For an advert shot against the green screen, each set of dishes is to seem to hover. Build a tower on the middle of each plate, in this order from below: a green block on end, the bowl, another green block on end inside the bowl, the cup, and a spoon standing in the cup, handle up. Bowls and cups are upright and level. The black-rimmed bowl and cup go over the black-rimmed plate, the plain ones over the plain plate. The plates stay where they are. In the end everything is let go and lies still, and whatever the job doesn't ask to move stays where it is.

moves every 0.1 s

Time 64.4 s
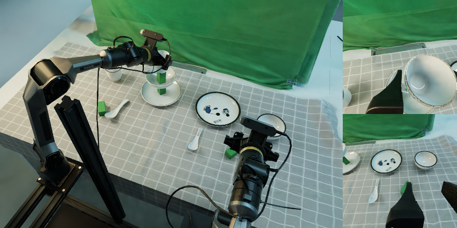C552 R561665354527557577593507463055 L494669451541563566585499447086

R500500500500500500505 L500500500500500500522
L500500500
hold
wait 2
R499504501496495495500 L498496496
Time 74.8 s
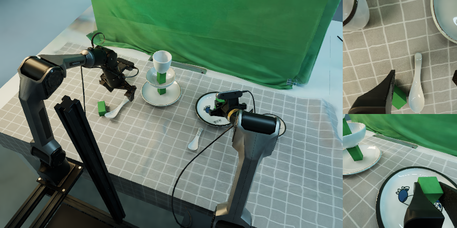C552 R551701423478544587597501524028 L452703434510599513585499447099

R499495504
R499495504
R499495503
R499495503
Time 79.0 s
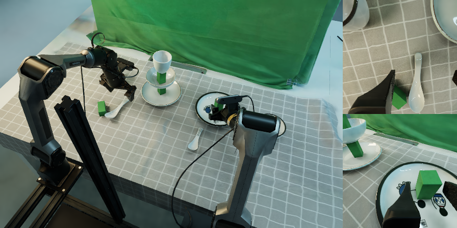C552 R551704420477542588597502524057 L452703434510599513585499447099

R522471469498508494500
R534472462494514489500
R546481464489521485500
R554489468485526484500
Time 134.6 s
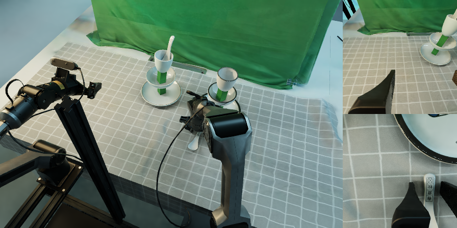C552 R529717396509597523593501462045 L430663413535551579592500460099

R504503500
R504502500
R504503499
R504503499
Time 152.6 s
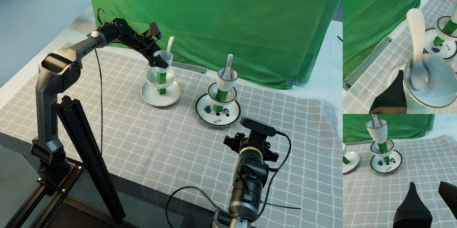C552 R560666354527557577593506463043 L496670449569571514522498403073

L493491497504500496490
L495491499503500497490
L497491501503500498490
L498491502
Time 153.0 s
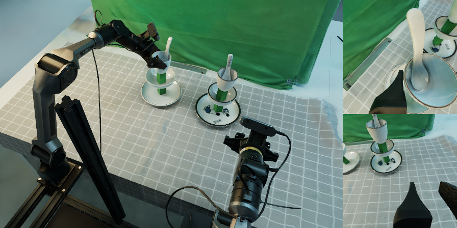C552 R560666354527557577593506463043 L495670448570569515522499402073

L498491502
L498491502
L498491502
L499492502
L500494502
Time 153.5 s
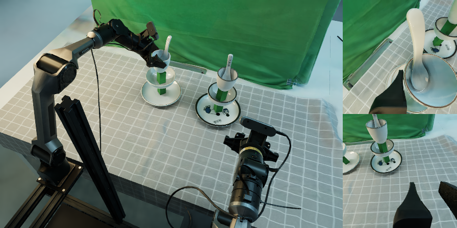C552 R560666354527557577593506463043 L494669449571569516522500402073

L500496501
L501497501
L500498501
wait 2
L501500501500500499490
L501501501499500498490
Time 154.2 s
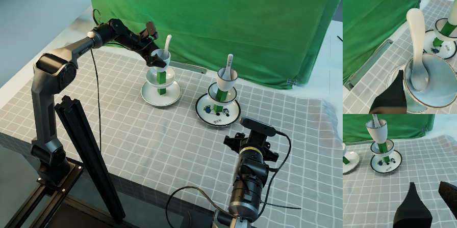C552 R560666354527557577593506463043 L494668449571568516522500402073

L500503501
L500506501
L500508500
L500510499
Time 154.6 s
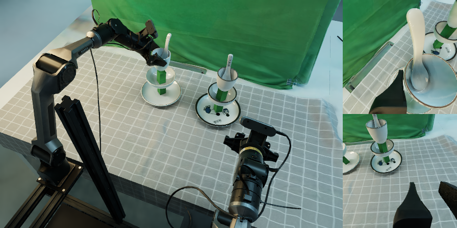C552 R560666354527557577593506463043 L495667450573566517522501403073

L499510499
L499509499
L499508499
L499508499
L500508498
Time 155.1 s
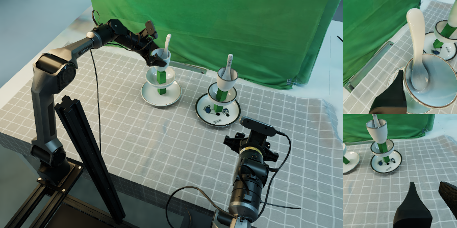C552 R560666354527557577593506463043 L495668450573567517522500402073

L500507499
L500505499
L500504500
L500504500
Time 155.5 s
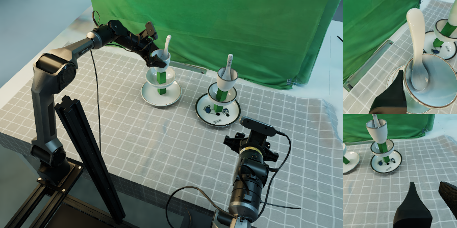C552 R560666354527557577593506463043 L494669449572567516522500402073

L500502500
hold
hold
hold
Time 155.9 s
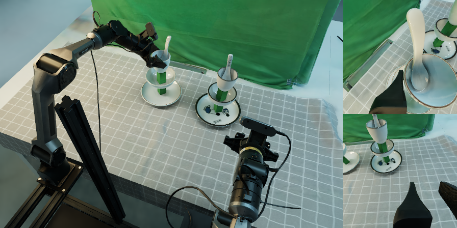C552 R560666354527557577593506463043 L494670449572567516522499403073

L500500500500500499527
L500500500500500499527
L500500500500500499522
hold
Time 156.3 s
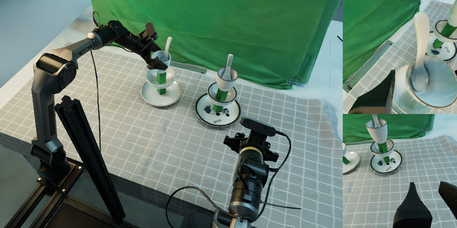C552 R560666354527557577593506463043 L495669449573566516522499403099

hold
hold
hold
L496495499
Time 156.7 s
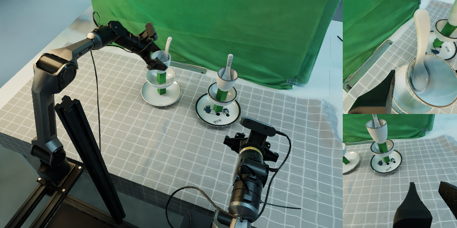C552 R560666354527557577593506463043 L495670449573567516522499403099

L492490498
L486480496
L481473492499501500500
L468467485497496502500
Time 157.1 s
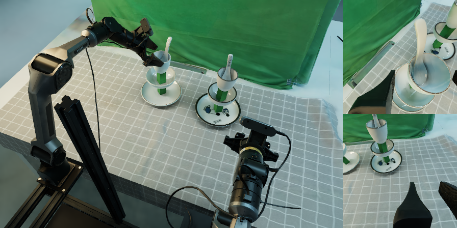C552 R560666354527557577593506463043 L491665450574566517523499403099

L457464479496492504500
L445476471495481507500
L438490464494473509500
L436505461495468507500
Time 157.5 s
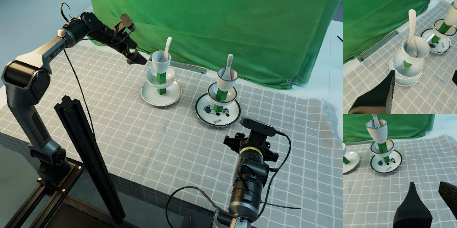C552 R560666354527557577593506463043 L472656439564572528543496410099

L436511462498466505500
L436513463503466502500
L436513464507466499500
L438511466511469496500
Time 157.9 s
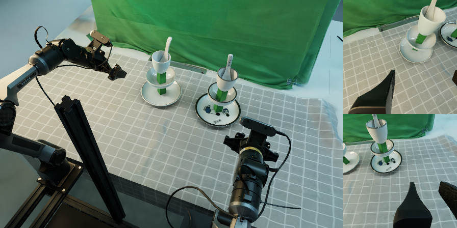C552 R560666354527557577593506463043 L450661425547572551574499433099

L442509467514472493500
L452506473514477492500
L460504479513482492500
L470501486512486493500
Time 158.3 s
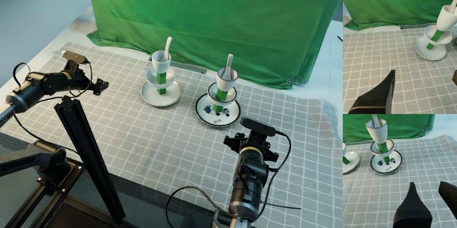C552 R560666354527557577593506463043 L435664415537560571588500453099

L476500489511489494500
L486498495507493496500
L493497499504497498500
L498496502
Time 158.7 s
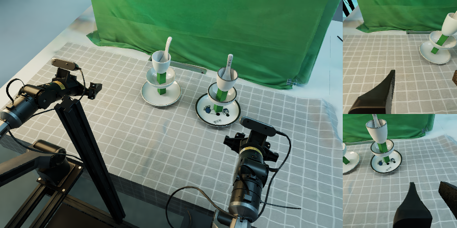C552 R560666354527557577593506463043 L430664413535553578592499460099

L499497502
L500497501
L500497501
L500497501
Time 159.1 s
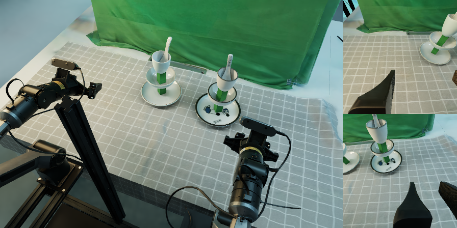C552 R560666354527557577593506463043 L430663413535552578592499460099

L500498501
hold
hold
hold
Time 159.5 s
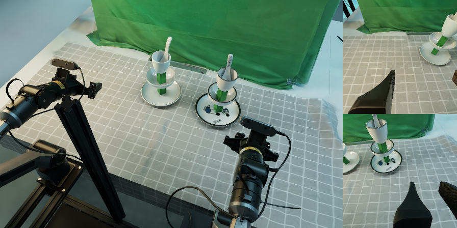C552 R560666354527557577593506463043 L430663413535552578592499460099

hold
hold
hold
hold
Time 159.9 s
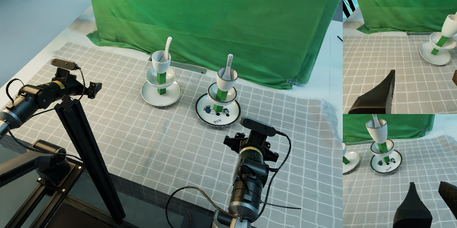C552 R560666354527557577593506463043 L430663413535552578592499460099

hold
hold
hold
hold
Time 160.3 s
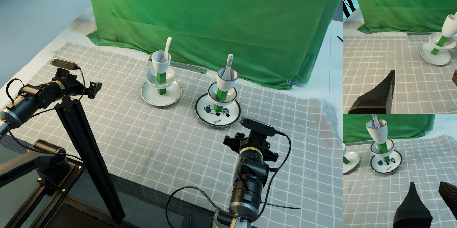C552 R560666354527557577593506463043 L430663413535552578592499460099

hold
hold
hold
hold
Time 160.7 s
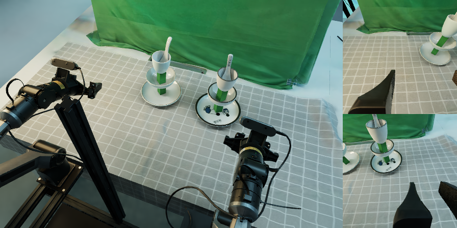C552 R560666354527557577593506463043 L430663413535552578592499460099

done
